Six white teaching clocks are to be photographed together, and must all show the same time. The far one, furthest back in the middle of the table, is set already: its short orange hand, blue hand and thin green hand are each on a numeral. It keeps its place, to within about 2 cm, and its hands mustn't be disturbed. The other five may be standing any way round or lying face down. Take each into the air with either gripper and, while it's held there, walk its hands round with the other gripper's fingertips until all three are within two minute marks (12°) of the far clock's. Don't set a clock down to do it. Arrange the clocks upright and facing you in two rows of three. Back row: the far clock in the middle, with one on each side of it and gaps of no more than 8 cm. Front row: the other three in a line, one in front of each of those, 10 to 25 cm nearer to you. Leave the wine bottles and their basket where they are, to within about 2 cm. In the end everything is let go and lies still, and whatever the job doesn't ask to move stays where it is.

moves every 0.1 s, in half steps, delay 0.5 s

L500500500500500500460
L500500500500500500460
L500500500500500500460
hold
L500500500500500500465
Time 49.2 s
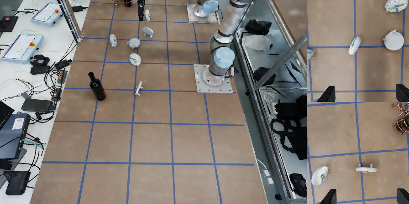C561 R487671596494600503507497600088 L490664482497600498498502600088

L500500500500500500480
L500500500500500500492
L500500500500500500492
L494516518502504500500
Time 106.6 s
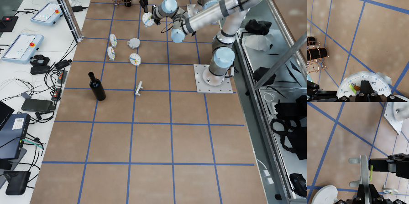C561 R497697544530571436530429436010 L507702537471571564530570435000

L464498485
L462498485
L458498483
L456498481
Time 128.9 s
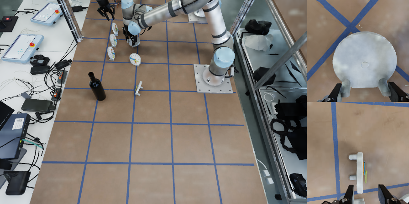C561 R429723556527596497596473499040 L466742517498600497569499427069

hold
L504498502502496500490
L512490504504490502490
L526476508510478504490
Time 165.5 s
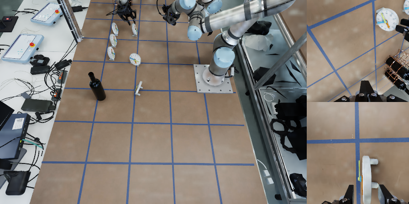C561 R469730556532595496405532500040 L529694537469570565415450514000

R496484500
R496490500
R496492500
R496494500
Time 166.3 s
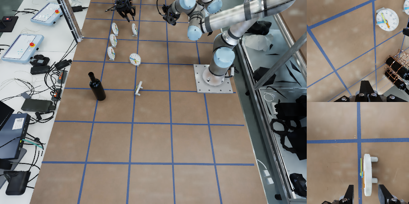C561 R468724556532595496405532500040 L529694537469570565415450514000

hold
hold
hold
L500498500500500500540
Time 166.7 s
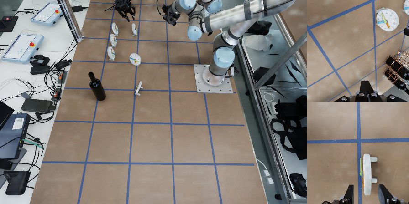C561 R467723556532595496405532500040 L529694537469570565415450514000

L500498500500500500540
L500498500500500500540
L498498500500500502540
L498498500500500502528
L498500500500500502512
hold
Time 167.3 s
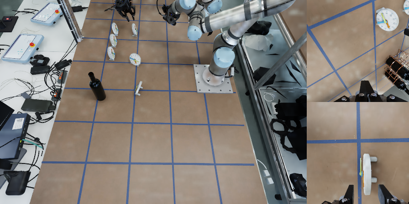C561 R467723556532595496405532500040 L529694537469570565415450514000

hold
hold
hold
hold
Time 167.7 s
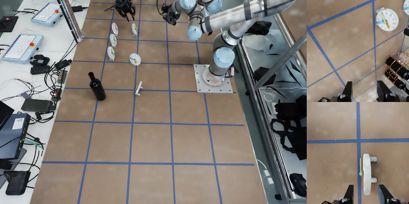C561 R467723556531595496405532500040 L529694537469570565415449514040

hold
hold
L494504496496502502500
L486508490490504504500
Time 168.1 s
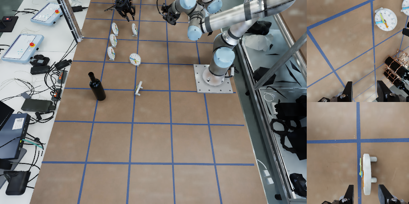C561 R467723556531595496405532500040 L529693537468569565415449514040

L474514484484508508500
L462518477476514514500
L451526469470518519500
L441532461462524521500
L433538453456530523500
L427542443450534523500
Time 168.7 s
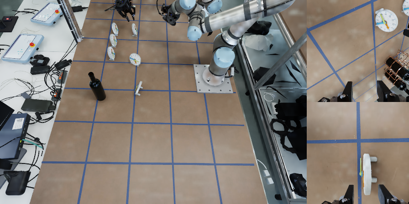C561 R467723556532595496405532500040 L528695536469571563416448516040

L421546435446540525500
L417550430442544523500
L415552422438550523500
L412554418436554519500
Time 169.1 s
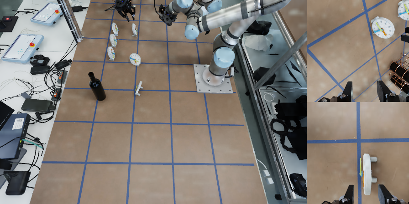C561 R467723556532595496405532500040 L522698532468576556422445530040

L414554412432560517500
L414554408432564513500
L416552404430566509500
L418550401430570505500
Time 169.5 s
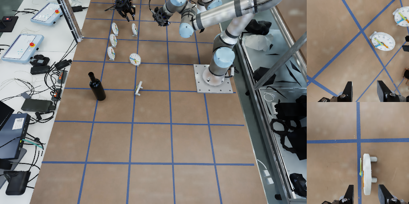C561 R467723556532595496405532500040 L513704525468584543434447554040

L422548399432572501500
L426544399434572497500
L430540401436572493500
L434536403438572489500
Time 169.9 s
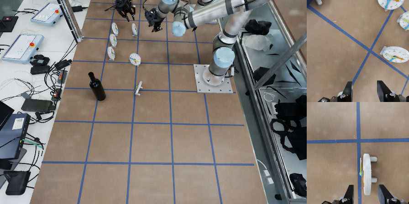C561 R467723556532595496405532500040 L503711514471592526455463581040

L438532407442570487500
L444530413446568485500
L448526419450564483500
L453522425454558481500
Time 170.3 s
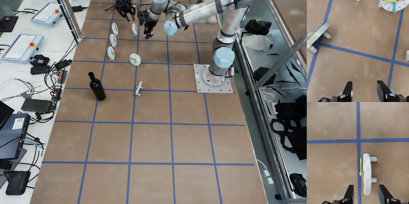C561 R467723556532595496405532500040 L493718501476597505486492599040

L459518433460552481500
L463514441464546481500
L469510449470540483500
L475508460476532486500
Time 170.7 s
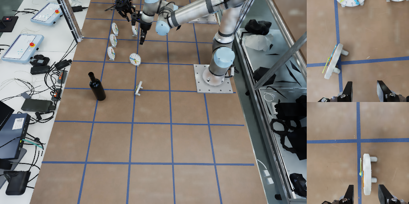C561 R467723556532595496405532500040 L487721491480597490511513599040

L481504470484522490500
L488502480490514494500
L492500488494508496500
L496500494
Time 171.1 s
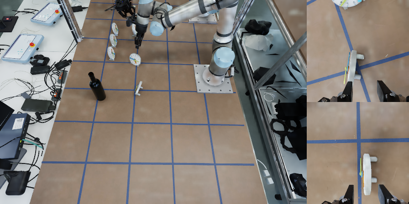C561 R467723556532595496405532500040 L482724484484596477534527590040

L498500496
hold
hold
hold
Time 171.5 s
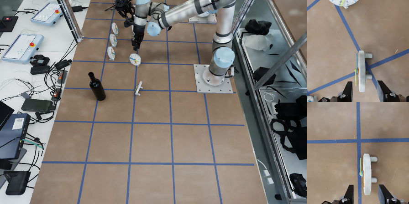C561 R467723556532595496405532500040 L480724480486595472543531585040

L496514496
L492546486500496500500
L492562482
L494558484
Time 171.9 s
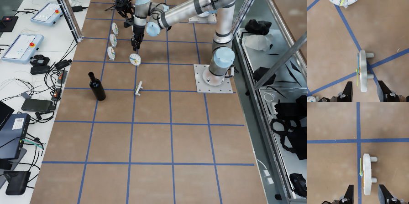C561 R467723556532595496405532500040 L480725480486595472544532584040

L498542488
L500526494
L500514498
L502508500
L502504500
hold
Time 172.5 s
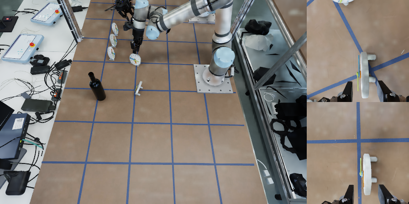C561 R467723556532595496405532500040 L479731478486595471543532585040

hold
hold
hold
hold
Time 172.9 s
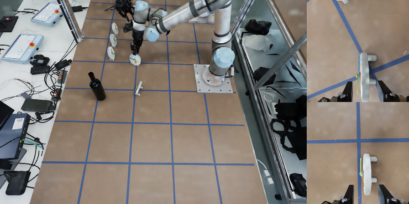C561 R467723556532595496405532500040 L479732478486595471542532585040

L498498500502500500460
L498498500502500500460
L498498500500500500460
hold
L500498500500500500473
L500498500500500502488
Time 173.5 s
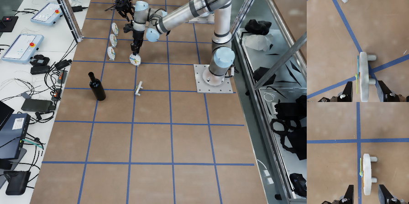C561 R467723556532595496405532500040 L479733478487595471542532585040

L500498500500500502490
L500498500500500502490
L500500500500500500490
hold
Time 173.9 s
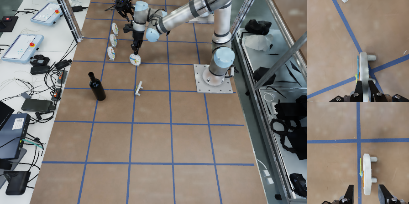C561 R467723556532595496405532500040 L479733478487595472542531585010

hold
hold
hold
hold
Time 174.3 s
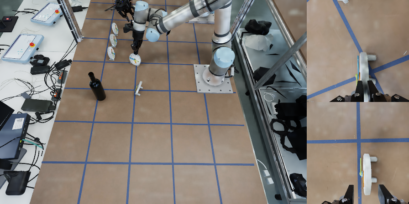C561 R467723556532595496405532500040 L479732478486595472542531585010

hold
L500496500
L500492500
L500482500
L500472500
L500462500
L500456500
L500466500
L500474500
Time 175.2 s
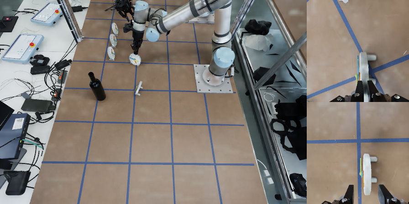C561 R467723556532595496405532500040 L479732478487595472542531585010

L500484500
L500490500
L500494500
L500496500
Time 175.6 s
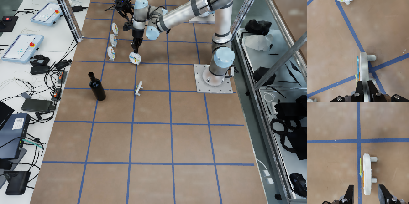C561 R467723556532595496405532500040 L479727478487595472542531585010

L500498502
L500498504502496502490
L502500506504492502490
L504502510506486502490
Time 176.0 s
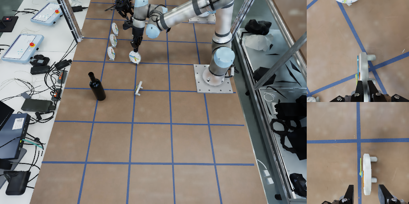C561 R467723556532595496405532500040 L479726478487595472542531585010

L506504512510480502490
L508506516512474500490
L508506520514466500490
L510506522518460500490
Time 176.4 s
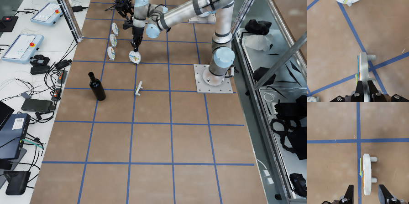C561 R467723556532595496405532500040 L479726478486595472541531586010

L512506526520454500490
L515508530522448500490
L517506532522442500490
L519504536524436498490
